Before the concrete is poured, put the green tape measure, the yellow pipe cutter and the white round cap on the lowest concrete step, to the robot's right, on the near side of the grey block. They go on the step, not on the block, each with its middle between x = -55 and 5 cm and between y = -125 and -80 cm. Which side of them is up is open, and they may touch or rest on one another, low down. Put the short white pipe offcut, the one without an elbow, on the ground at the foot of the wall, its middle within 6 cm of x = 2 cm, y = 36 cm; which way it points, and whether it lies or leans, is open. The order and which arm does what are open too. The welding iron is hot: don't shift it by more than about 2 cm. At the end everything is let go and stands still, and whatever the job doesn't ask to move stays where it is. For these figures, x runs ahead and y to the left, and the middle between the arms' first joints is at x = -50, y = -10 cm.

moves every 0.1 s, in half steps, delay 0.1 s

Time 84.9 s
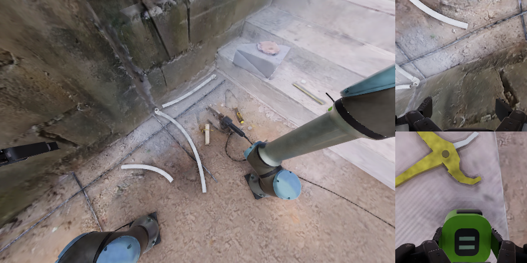C567 R701632343500600499418500443065 L384579272485587547405501469088

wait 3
R498512499
R498528499
R500536500
R500524500
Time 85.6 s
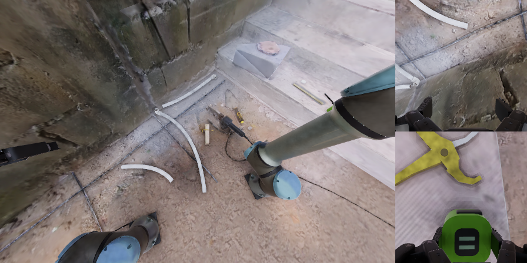C567 R701634342500600500418500443065 L384579272485587547405501469088

R500510500
hold
hold
hold
R500500500500500500520
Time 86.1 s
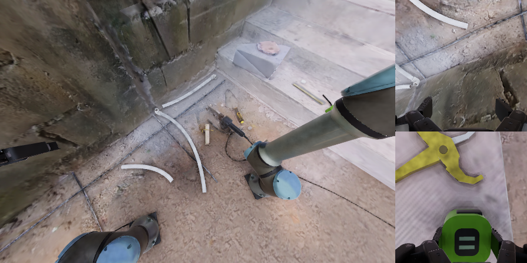C567 R701636342500600499418500443065 L384579272485587547405501469088

R500500500500500500520
R500488500500500500520
R500476500500500500515
R500464500
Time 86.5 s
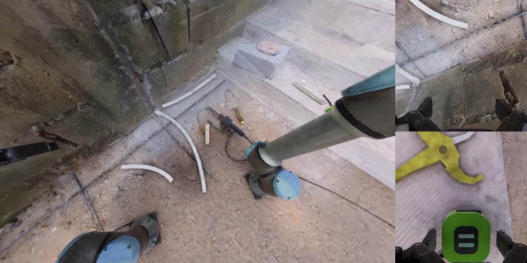C567 R701636342500600499418499443084 L384579272485587547405501469088

R500462500
R500464500
R499472502
R501470503
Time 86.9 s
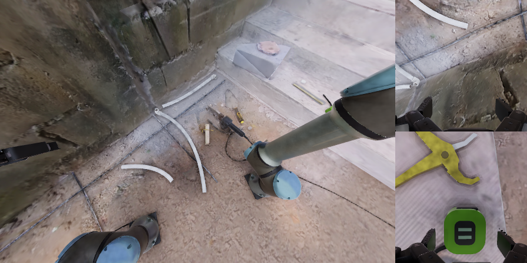C567 R701630342500600499418499443084 L384579272485587547405501469088

R500468500
R500462500
R500464500
R499462502
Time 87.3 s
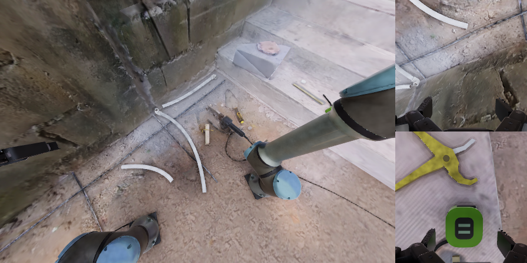C567 R701625342500600499418499443084 L384579272485587547405501469088

R500470500
R500482500
R500494500
hold
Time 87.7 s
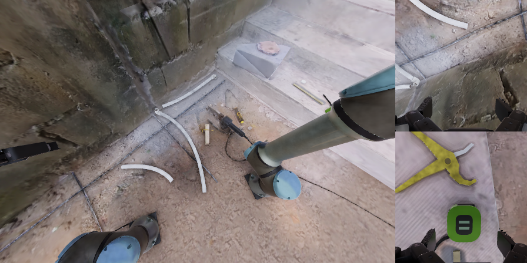C567 R701621343500600499418499443084 L384579272485587547405501469088

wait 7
L501504503
L507520511499496496500
L516542524497490491500
L526566538494484486500
L536586545491480482500
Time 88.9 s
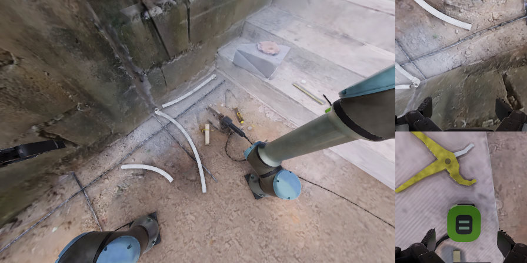C567 R701620342500600499418500443084 L385582274486587547406503466088

L544606547490476480500
L551622545488472477500
L556636541486468477500
L561646532484464476500
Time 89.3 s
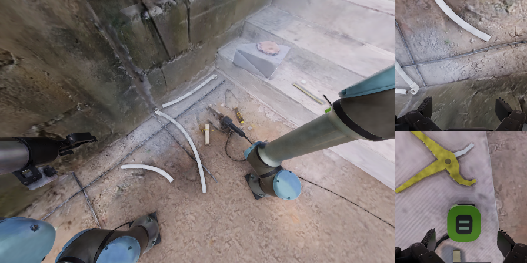C567 R701620342500600499418500443084 L394603283491592538414513450088

L565654520482460478500
L567658508482458478500
L564658495481458481500
L560656481480458483500
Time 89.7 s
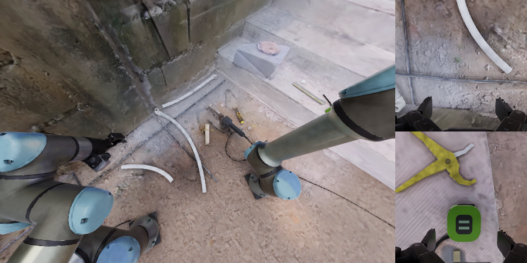C567 R701620342500600499418500443084 L405631286497596526432517429088

L556650469479458487500
L553640460480458490500
L544626453482460492500
L538612447483462495500
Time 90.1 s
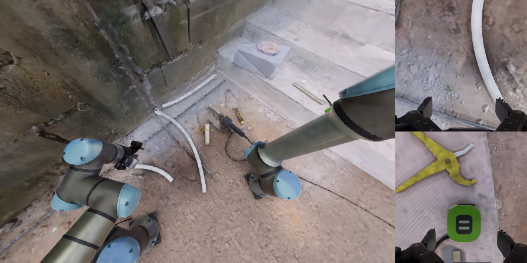C567 R701620342500600499418500443084 L415658281499599513455511411088

L530598446485466495500
L524582449486472498500
L516564457488476498500
L510546468492482499500
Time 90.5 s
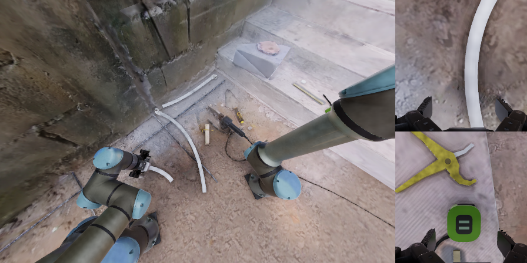C567 R701620342500600499418500443084 L420675271500600503475503403088

L507528479494488500500
L503512490
L501502496
hold
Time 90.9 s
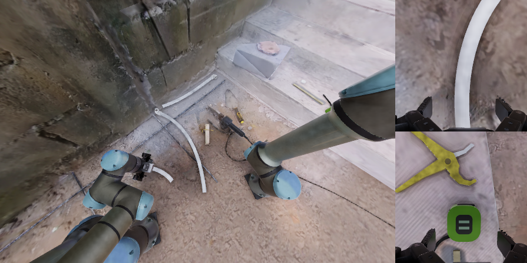C567 R701620342500600499418500443084 L421680267500600500481500402088

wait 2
L501512503502502501500
L503534505502506501500
L501544504500506500500
L499530502
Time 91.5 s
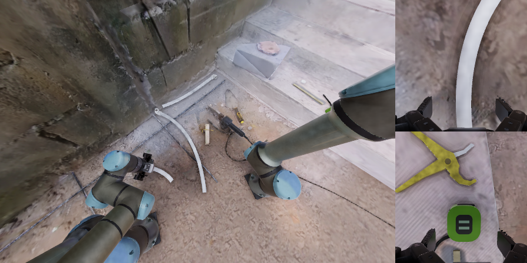C567 R701620342500600499418500443084 L422683268500600501479501402088

L498510499
hold
hold
hold
L501500498500500500460
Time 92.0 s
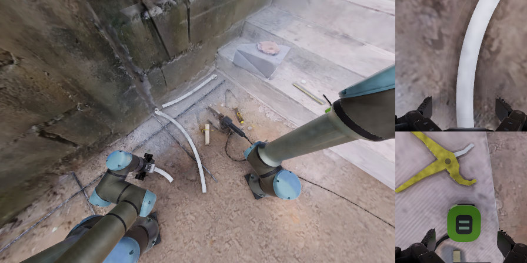C567 R701620342500600499418500443084 L422686268500600500479500402088

L500500500500500500460
L500498500500500500460
L500500500500500500460
L500500500500500500460
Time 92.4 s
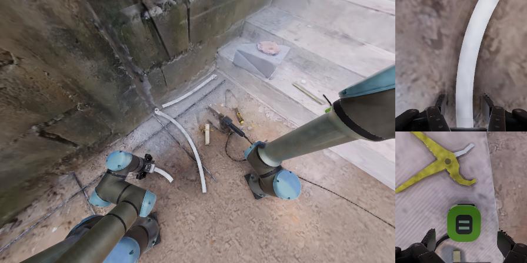C567 R701620342500600499418500443084 L422686268500600500479500402050

L500500500500500500460
L500500500500500500470
L500500500500500500475
L500500500500500500475
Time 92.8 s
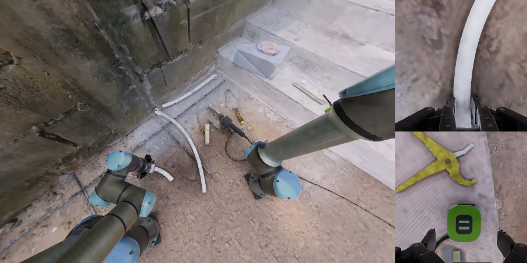C567 R701620342500600499418500443084 L422686268500600500479500402025

L499492504500496500475
L497470516500482500490
L490438531500462500490
L484408539500446500490
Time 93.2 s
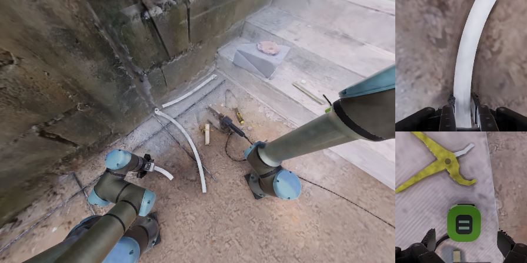C567 R701620342500600499418500443084 L421683270500600500485500401025

L474386536500438500490
L470374528502436501490
L467376517502438501490
L473394506502448501490
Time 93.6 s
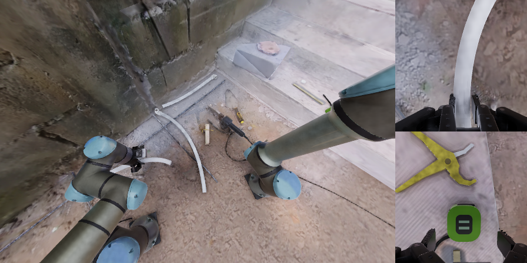C567 R701620342500600499418500443084 L417663275500600500523500403025

L481430500500466500490
L490468499500486500490
L496492501
hold
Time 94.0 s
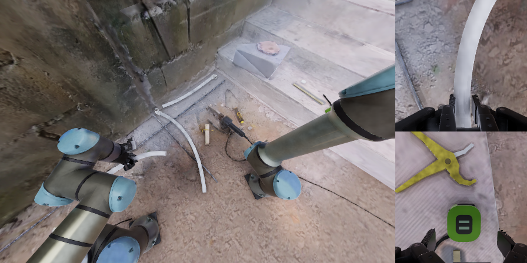C567 R701620342500600499418500443084 L414651276500600500542500409025

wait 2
L493504510502498501490
L469518532506490502490
L431538560510482503490
L391558581513474506490
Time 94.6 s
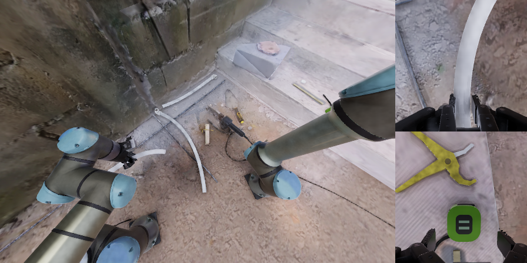C567 R701620342500600499418500443084 L410653279499600502545502411025

L358574585514468509490
L335586576515466511490
L328590555515466511490
L335586532513468511490
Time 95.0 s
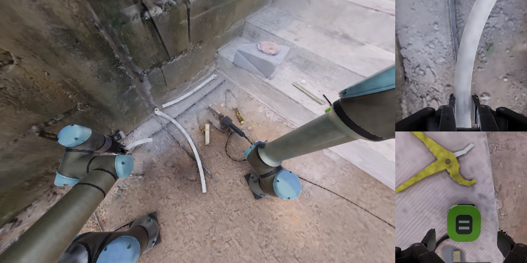C567 R701620342500600499418500443084 L384666294493599511561513422025

L364572514510474509490
L409548503505484506490
L460522500501494503490
L490506499
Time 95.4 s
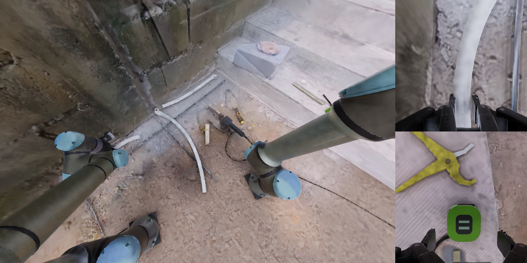C567 R701620342500600499418500443084 L362678297486598515571521433025

hold
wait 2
L500512500
L500530500
L501538498
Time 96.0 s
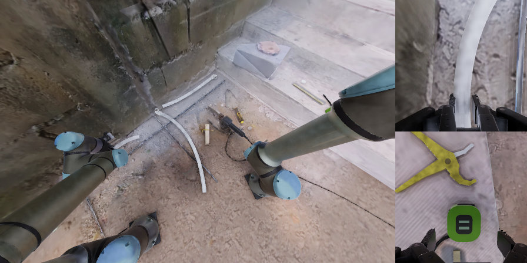C567 R701620342500600499418500443084 L361679297486598515571521433025

L501526498
L501510498
hold
hold
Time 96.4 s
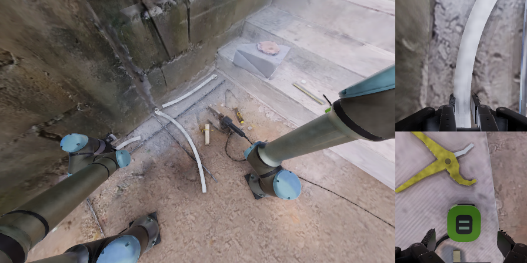C567 R701620342500600499418500443084 L361683297486598515571521433025

hold
L501500498500500500520
L500500500500500500520
L503486499500500500520
L503474497500500500513
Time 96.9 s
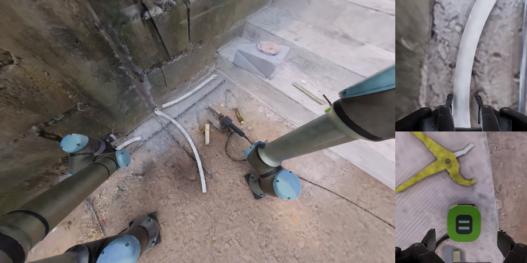C567 R701620342500600499418500443084 L362683296486598515571521433038

L506464495
L505466497
L505466497
L503474499
